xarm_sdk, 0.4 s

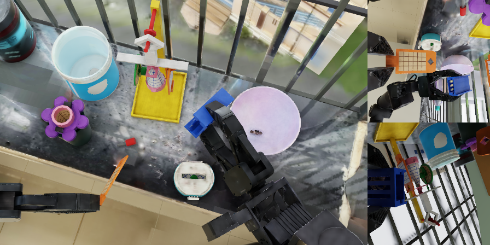R 397 -60 161, 94 33 4, 7 -32 95, 56. L 277 176 172, -16 -90 -41, -7 -40 91, 19. Camera 174 34 891, 28 -6 -96, -21 -98 0
right.set_servo_cartesian([397.1, -59.6, 161.2, 87.6, -18.9, 110.3])
right.set_gripper_position(463)
left.set_servo_cartesian([277.1, 176.1, 172.3, 113.9, 0.1, -10.2])
left.set_gripper_position(160)

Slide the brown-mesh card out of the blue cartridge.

right.set_servo_cartesian([396.8, -110.1, 153.1, 97.9, -14.1, 104.0])
right.set_gripper_position(121)
left.set_servo_cartesian([275.6, 223.6, 139.9, 121.1, -6.6, -5.1])
left.set_gripper_position(0)
